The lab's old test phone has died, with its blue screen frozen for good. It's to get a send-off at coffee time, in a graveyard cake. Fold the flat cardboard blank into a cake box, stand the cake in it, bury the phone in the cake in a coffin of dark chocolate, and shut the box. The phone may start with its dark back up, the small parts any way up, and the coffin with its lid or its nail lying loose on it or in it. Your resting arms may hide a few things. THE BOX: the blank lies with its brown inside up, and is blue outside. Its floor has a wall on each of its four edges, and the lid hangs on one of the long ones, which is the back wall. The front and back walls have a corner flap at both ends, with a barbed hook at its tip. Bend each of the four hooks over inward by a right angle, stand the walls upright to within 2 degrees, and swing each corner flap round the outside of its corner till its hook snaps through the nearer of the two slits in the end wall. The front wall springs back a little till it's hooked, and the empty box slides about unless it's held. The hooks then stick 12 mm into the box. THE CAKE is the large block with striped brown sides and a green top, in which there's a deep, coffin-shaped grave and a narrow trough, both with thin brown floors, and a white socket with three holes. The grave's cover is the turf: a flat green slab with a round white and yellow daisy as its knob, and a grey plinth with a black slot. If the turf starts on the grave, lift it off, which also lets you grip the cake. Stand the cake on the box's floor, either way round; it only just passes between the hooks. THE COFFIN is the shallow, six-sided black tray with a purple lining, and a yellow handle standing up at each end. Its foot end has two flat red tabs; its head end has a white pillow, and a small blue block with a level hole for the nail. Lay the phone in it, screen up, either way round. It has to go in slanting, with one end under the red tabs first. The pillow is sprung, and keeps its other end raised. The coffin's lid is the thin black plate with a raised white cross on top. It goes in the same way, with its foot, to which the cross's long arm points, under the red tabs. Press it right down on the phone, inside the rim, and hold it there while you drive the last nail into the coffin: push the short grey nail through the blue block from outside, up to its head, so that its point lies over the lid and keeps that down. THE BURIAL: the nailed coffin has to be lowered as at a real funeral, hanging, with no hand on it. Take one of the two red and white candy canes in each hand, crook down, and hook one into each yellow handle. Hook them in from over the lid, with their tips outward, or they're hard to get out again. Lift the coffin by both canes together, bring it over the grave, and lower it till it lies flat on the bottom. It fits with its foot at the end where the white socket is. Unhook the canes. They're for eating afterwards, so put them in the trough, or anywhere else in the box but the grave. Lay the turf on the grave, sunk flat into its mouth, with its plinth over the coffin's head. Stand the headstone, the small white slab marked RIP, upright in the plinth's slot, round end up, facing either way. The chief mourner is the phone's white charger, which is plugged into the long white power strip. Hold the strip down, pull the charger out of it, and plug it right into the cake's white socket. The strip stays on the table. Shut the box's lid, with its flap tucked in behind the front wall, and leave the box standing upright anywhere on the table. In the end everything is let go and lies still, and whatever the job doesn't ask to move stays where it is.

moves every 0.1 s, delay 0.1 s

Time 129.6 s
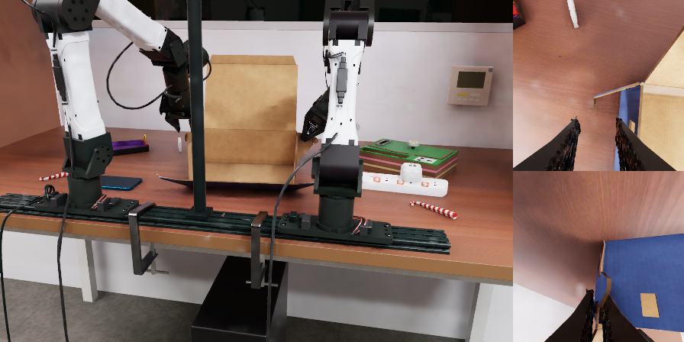C518 R532573542451583524466508406004 L453568539501585553600499499029

R503501502 L497516502497499502500
R503501501 L497515502497499502500
R503501502 L497515503498499502500
R503501502 L497517504498498502500
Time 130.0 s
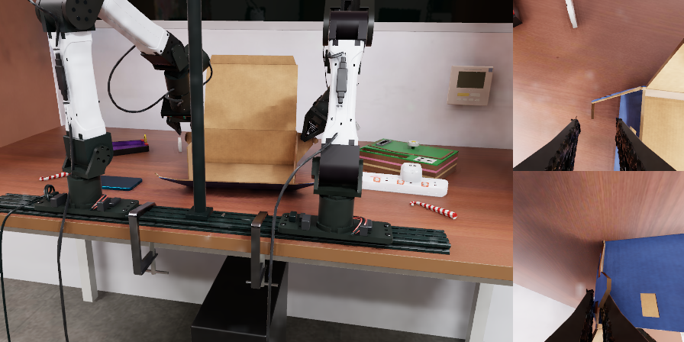C518 R532573542451583524466508406004 L454570540501585553600499500029

R503501502 L496517503497498503500
R503501502 L496514502497498502500
R503501502 L496511501497499502500
R503501502 L496509501
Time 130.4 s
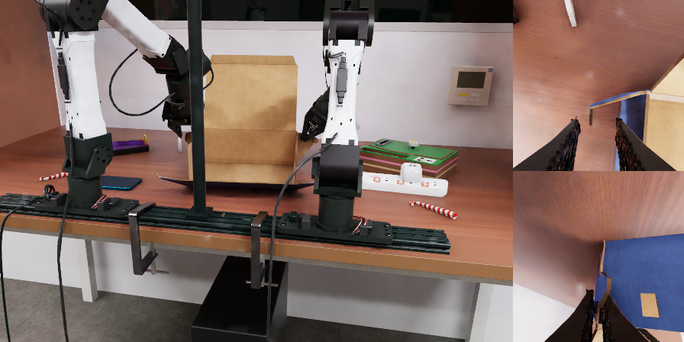C518 R532573542451583524466508406004 L454572541501585553600499500029

R503501501 L496509501498499502500
R503501502 L496509501498499502500
R503501502 L496510501498499502500
R503501502 L496509501497499502500
R503501502 L496509500497499502500
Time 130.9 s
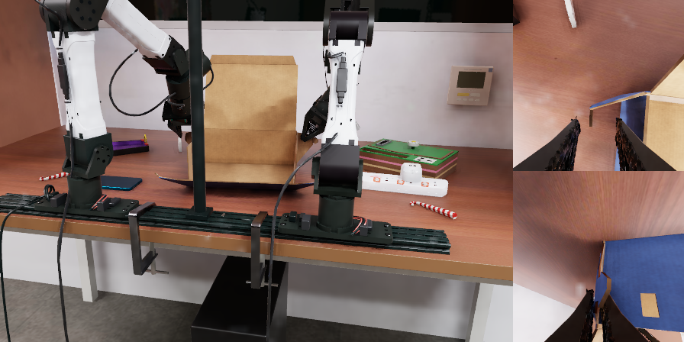C518 R532573542451583524466508406004 L454572541500584554600499500029

R503501502 L496509500497499502500
R503501501 L496509500497499502500
R503501502 L496509500497499502500
R503501501 L496509500497499502500
R503501502 L497507501
R503501502 L498504501
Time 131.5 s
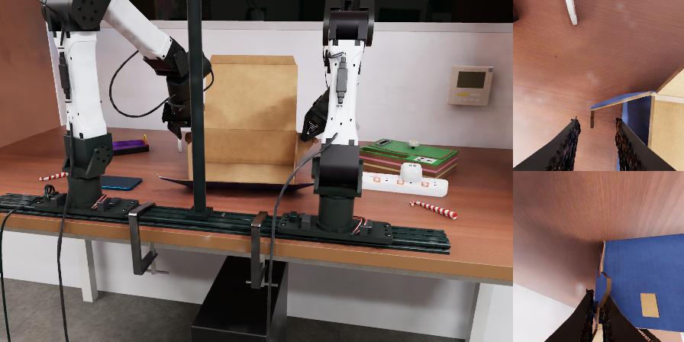C518 R532573542451583524466508406004 L453574541499585552600501501029

R503501502
R503501502
R503501501
R503501502 L500500501500500500471
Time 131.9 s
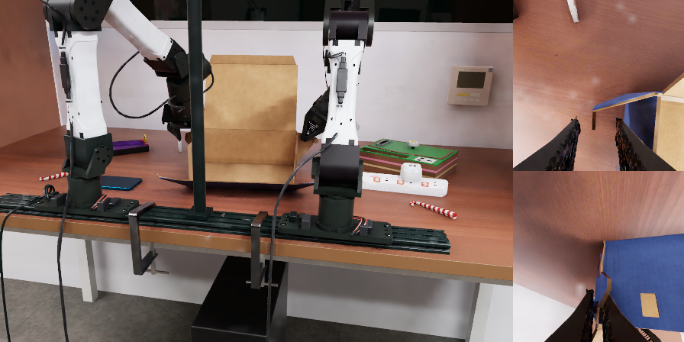C518 R532573542451583524466508406004 L453575541499586552600501501029

R503501502 L500500500500500500471
R503501502 L500499500500500500491
R503501502
R503501502
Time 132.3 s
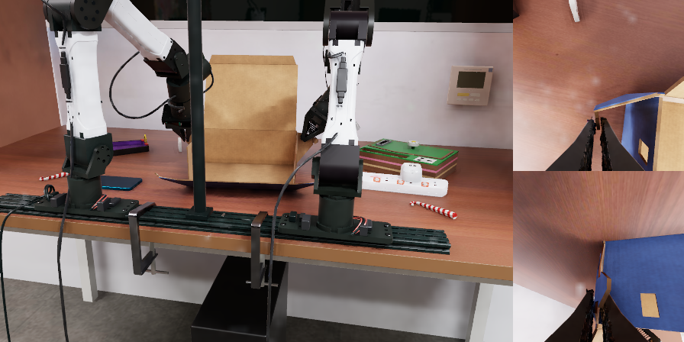C518 R532573542451583524466508406004 L453575541498586552600501502004

R503501502
R503501502
R503501502
R503501502 L501499501500493500497
R503501502 L502499501500485499497
R503501502 L503498502501478499497
R503501501 L503498503502475499498
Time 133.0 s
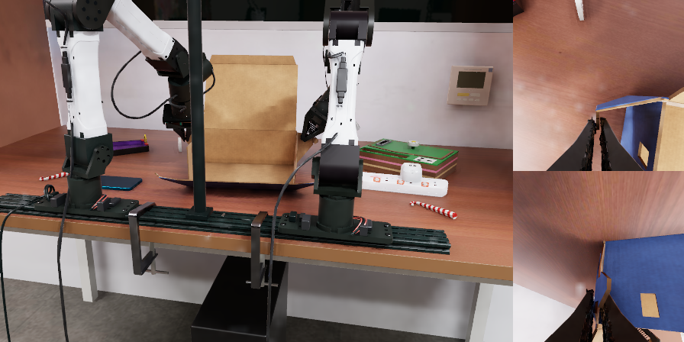C518 R532573542451583524466508406004 L453575542493586550599500513003

R503501502 L503498503502473499498
R503501502 L503498503502472499498
R503501502 L503498503503472498498
R503501502 L503498503503473498498
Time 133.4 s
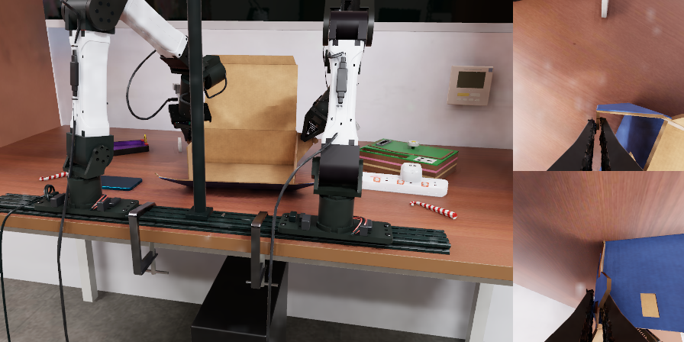C518 R532573542451583524466508406004 L453575542482587546594501535003

R503501502 L503498503503473499498
R503501502 L503498504504472499498
R503501502 L502499503504480499498
R503501501 L501499503504488499498
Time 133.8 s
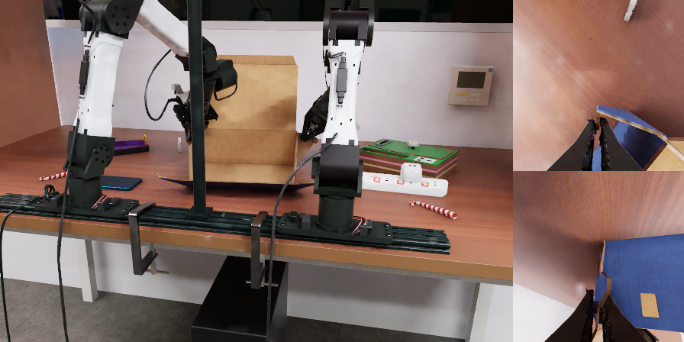C518 R532573542451583524467508406004 L454575542470587539580500560003

R503501502 L501499502503494500498
R503501501499503500497 L501499502503495500498
R503501501499503500497 L501499502503496500498
R503501501499503500497 L501499502503496500498
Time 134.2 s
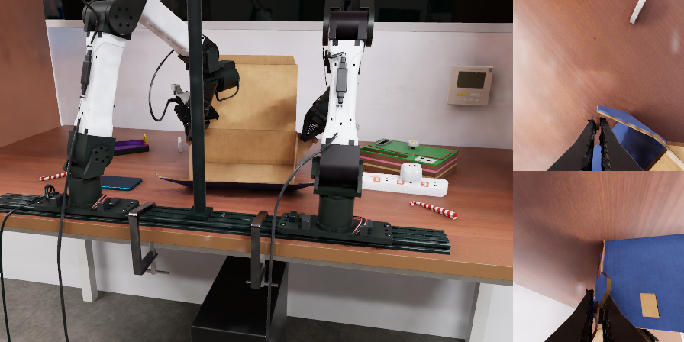C518 R532573542451583524467508406004 L454575542470587539579500562003

R504501501499503500497 L501499502503496500498
R503501501499503500497 L501499502503496500498
R503501501 L501499502503496500498
R502501501 L501499502503496500498
R502501501 L501499502503497500498
R502501501 L500499502502498501498
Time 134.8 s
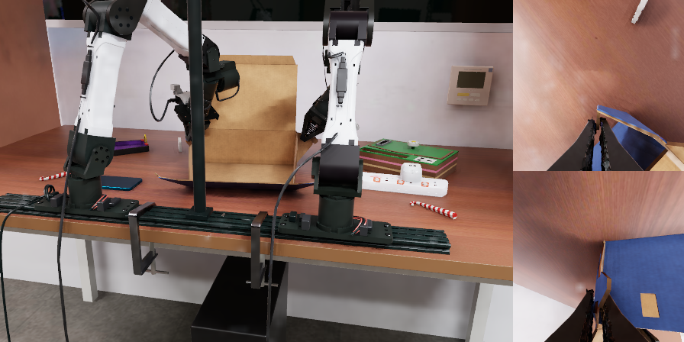C518 R532573542451583524467508406004 L454575542469587539578500563003

R502501501 L499499502
R502501501 L500499502
R502501501 L500499502
R502501501 L500499502
